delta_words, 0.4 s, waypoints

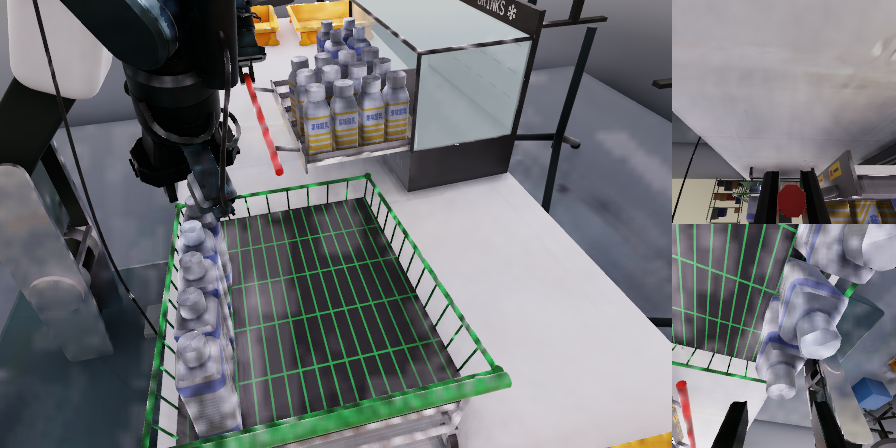R -198 332 497, -16 95 25, -84 0 -54, 47. L -239 445 1133, 15 82 -55, 96 0 27, 15. Camera 575, -2 63 77, 100 3 0

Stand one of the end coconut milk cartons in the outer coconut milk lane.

R left 5 down 34 away 5 tipaway 2 ccw 2 tipleft 1 open 1 L right 0 tipaway 0 close 15
